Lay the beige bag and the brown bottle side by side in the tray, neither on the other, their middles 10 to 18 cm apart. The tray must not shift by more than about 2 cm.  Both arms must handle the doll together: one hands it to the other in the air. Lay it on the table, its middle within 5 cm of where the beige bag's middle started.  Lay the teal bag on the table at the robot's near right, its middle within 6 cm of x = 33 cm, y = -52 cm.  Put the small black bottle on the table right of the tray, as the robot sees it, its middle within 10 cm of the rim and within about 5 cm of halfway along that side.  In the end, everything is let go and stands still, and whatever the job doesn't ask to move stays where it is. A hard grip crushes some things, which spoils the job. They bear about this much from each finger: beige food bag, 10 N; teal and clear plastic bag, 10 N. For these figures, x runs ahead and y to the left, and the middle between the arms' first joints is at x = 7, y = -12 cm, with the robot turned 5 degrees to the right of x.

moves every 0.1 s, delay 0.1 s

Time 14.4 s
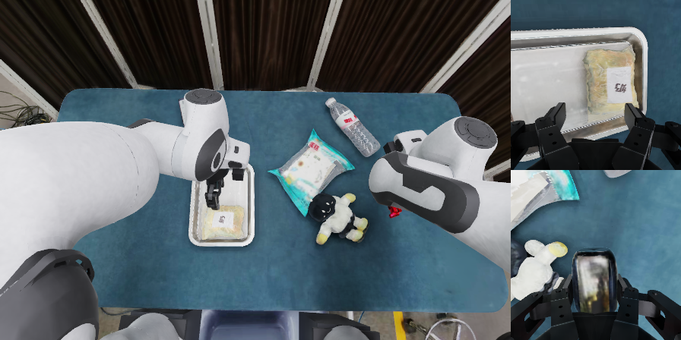C569 R587689308500600500598500520045e566550224 L475696308498595469486469406068e446556246

R467499498500505500490 L490502528503512498500
R467500498500505500490 L489501528503513499500
R465500498501504500490 L490502527503513498500
R466500498501504500490 L490502527503512498500
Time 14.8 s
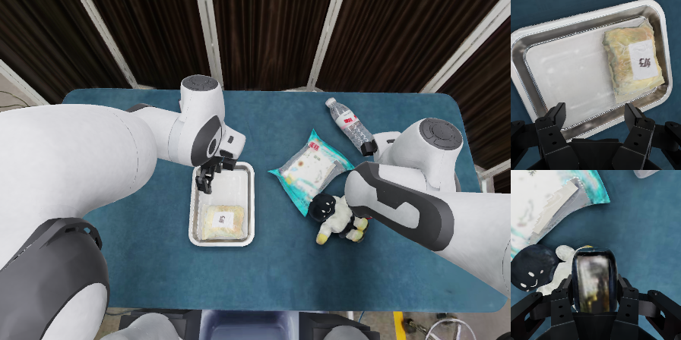C569 R573689307500600499599500514045e564550221 L470697320496597474467474409068e446558251

R466500498500505500490 L489503527503512498500
R466499498500505500490 L489502528503512498500
R466499498500505500490 L490502527502512498500
R466500497500505500490 L490502527502512498500
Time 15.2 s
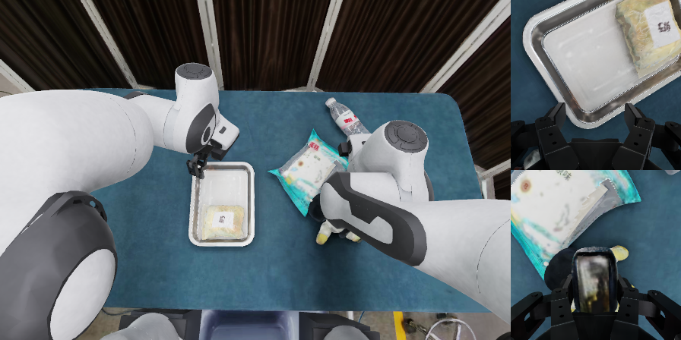C569 R560689306500600500600500507045e562549220 L466698330495598479452479415068e445560255

R466500497500505500490 L490502527503512498500
R465500498500505500490 L490501527503512498500
R465500498500504501490 L490502527503512498500
R465501499500504501490 L490502528503512498500
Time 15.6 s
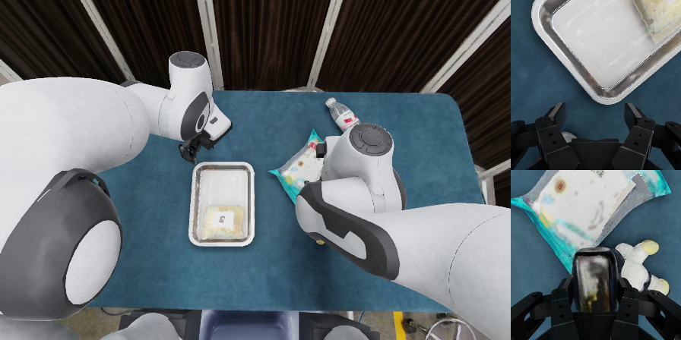C569 R546689304500600500600500500045e560549219 L462698341495599484436484425068e444563260

R466502499500505500490 L490502528503512498500
R466504499500506500490 L490502527503512498500
R465506499500506500490 L491502527503512498500
R467510500501506500490 L491502527503512498500
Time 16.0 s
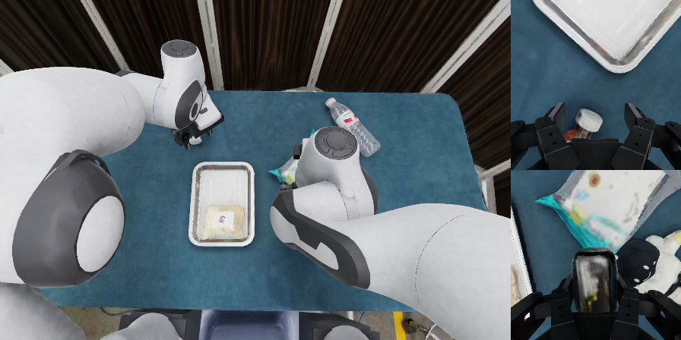C569 R530690303500600500600500492045e556550222 L457699354495599490422490439068e442568266

R467514499500506500490 L491502527503512498500
R473521499500503501490 L490501528503512498500
R478525501 L491502527502512498500
R489518502 L495501516501507499500
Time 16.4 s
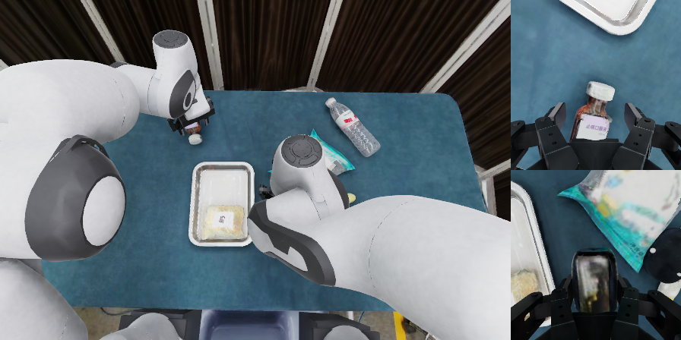C569 R519697301500600500599500487045e551552228 L453700365497600495411495454068e440571270

R495517502 L496501513501506499500
R498517502 L496500513502507499500
R498522502 L494500517502506498500
R498517502 L495502512501505499500
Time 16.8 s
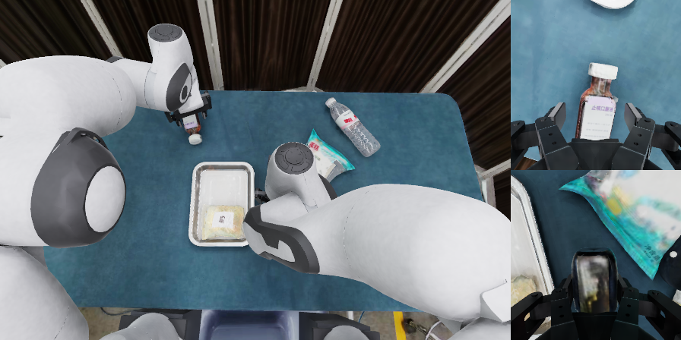C569 R517705301500600499599500487045e548554235 L450700371498600498408497462068e438574273

R498510502 L498501509501504499500
R499508501 L499500509501504499500
R499511501 L497500509501504499500
R499510502 L497501508500503499500
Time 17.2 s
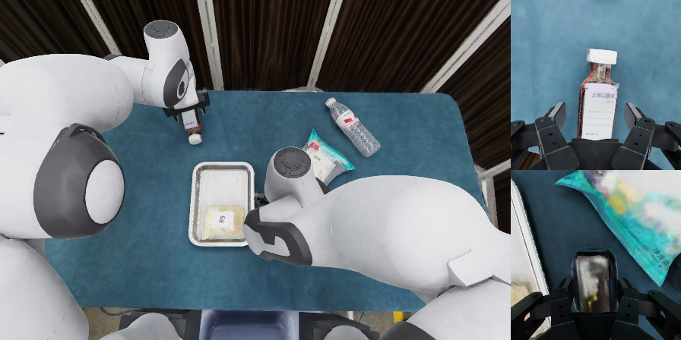C569 R517708301500600500599500487045e547556239 L450701374499600499406498467068e437576275

R499508502 L498500507500503500500
R499507502 L499499507501503500500
R499509501 L498500507501503499500
R499507502 L498501505
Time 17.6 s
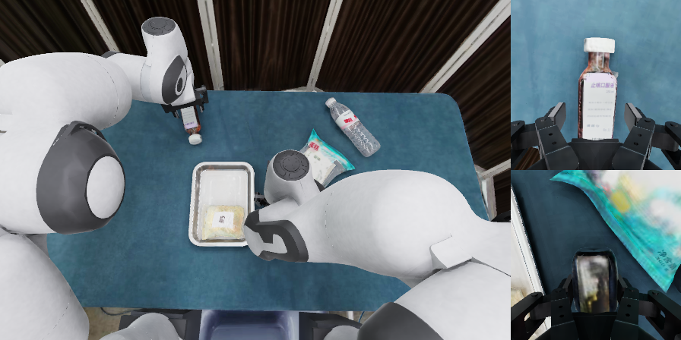C569 R517711301500600500599500487045e545558242 L449701377499600500404499471068e436577276

R499503502 L499501503
R500501502
L502499500
hold
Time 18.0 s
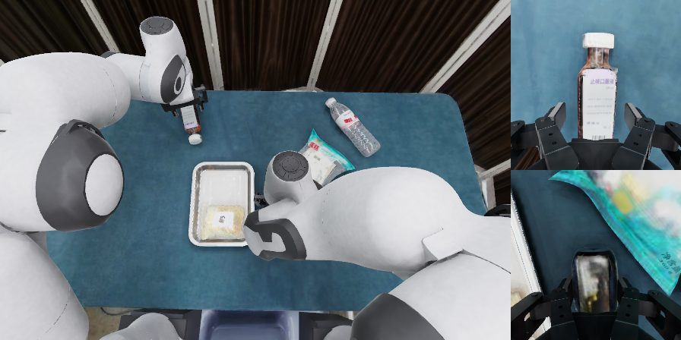C569 R517712302500600500599500487045e545558243 L448701378500600500404500472068e435578277

hold
hold
R499500500500500500517 L500508500
R499500500500500500517 L499517500500501500500
R499499500500500500517 L499526501
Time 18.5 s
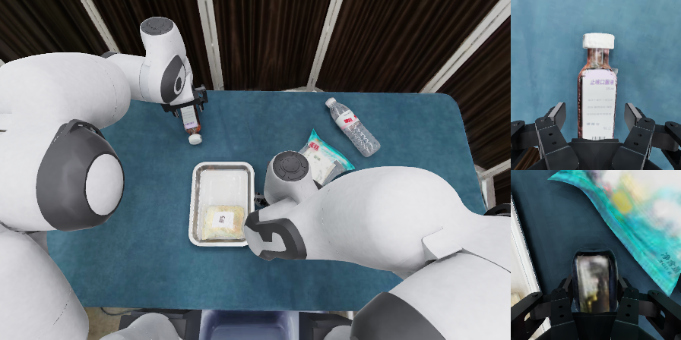C569 R517712302500600500599500487048e545558243 L448703378500600500404500472068e435579277

R500500500500500500511 L499527502
R500485500 L499518502
R500471500 L499511502
R501459498 L499504502500500501460
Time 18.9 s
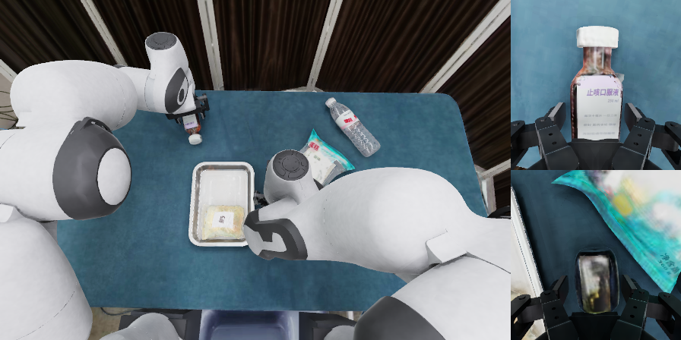C569 R517709303499600500599501487062e546557241 L448712378500600500404500473068e435583281

R502461496 L500503501500500501460
R502466497 L501502501500500501460
R501480498 L500501500500500500460
R512485499498502500488 L500501500500500500460
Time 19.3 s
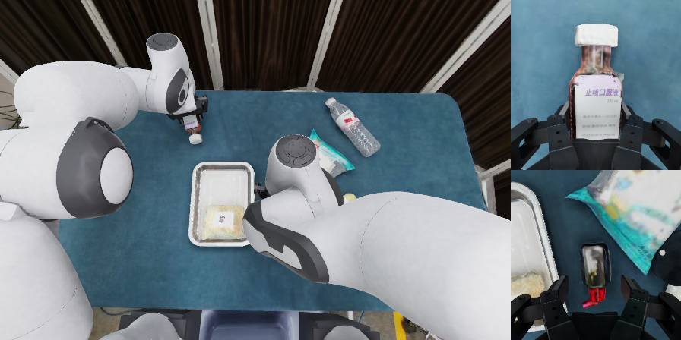C569 R517694302500600500599500487062e552551227 L448713378500600500404500473050e435584281

R522488501497504501488 L499501500500500500460
R532489503495509503492 L499501500500500500460
R533493502493512504500
R532503502493512504500 L500496500
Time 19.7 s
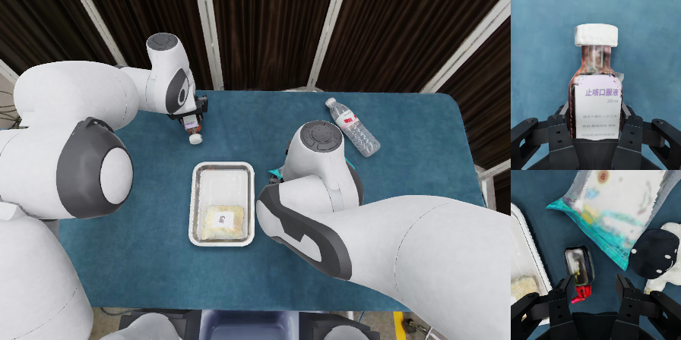C569 R527689304497600495597501476050e555550223 L448713378500600500404500473050e435584281

R532505505494511503500 L500491500
R531507504494510503500 L500480500
R531506504494509503500 L500471500
R531506504494509504500 L501465499
